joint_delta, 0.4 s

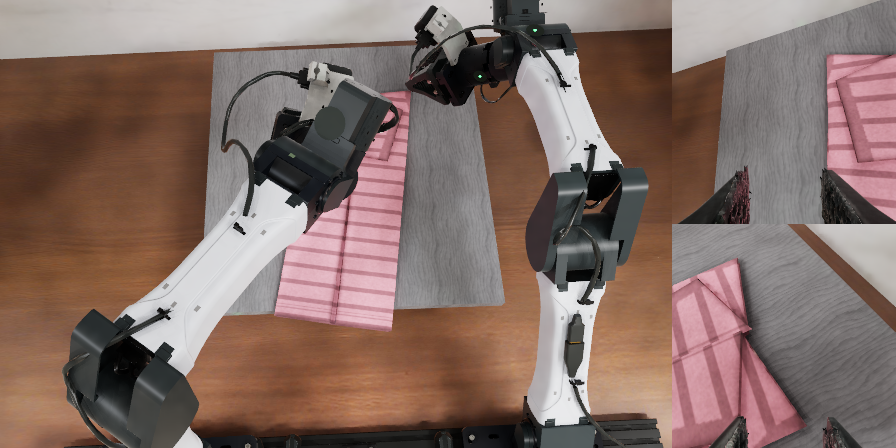R joints 1 138 128 -51 -42 -43, 564 -123 161, 33 67 -66, 85 -52 -10, 34. L joints -37 103 92 -43 -38 -11, 428 64 251, 74 22 -63, -5 -93 -37, 33. Camera 24 24 911, 36 0 -93, -4 -100 -1

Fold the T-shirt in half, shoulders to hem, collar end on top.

R524547589510474488501 L611401383545640513501
